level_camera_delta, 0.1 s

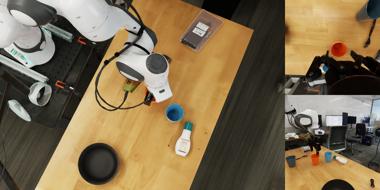R 43 1306 352, 0 100 1, 35 -1 94, 88. Camera 1420, 0 97 25, 100 0 0

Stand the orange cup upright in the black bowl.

R507511500499501500500
